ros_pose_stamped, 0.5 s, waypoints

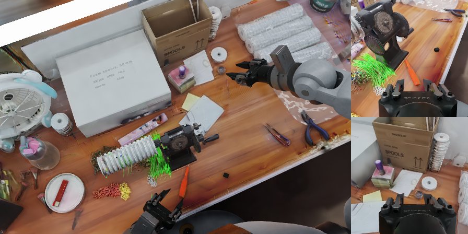R 498 -305 105, 65 27 -71, 36 -93 -2, 44. L 223 14 54, 36 -61 -71, -86 -51 0, 44. Camera 118 60 1018, 32 -14 -94, -40 -92 0
right_pose: {position: {x: 0.4981, y: -0.3050, z: 0.1048}, orientation: {x: -0.909, y: -0.166, z: -0.373, w: 0.081}}
right_gripper: {position: 0.0441}
left_pose: {position: {x: 0.2227, y: 0.0144, z: 0.0540}, orientation: {x: 0.803, y: -0.458, z: 0.330, w: 0.190}}
left_gripper: {position: 0.0441}

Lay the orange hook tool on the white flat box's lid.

right_pose: {position: {x: 0.4972, y: -0.3066, z: 0.1052}, orientation: {x: -0.907, y: -0.178, z: -0.374, w: 0.073}}
right_gripper: {position: 0.0451}
left_pose: {position: {x: 0.2195, y: 0.0086, z: 0.0526}, orientation: {x: 0.801, y: -0.462, z: 0.330, w: 0.191}}
left_gripper: {position: 0.0448}
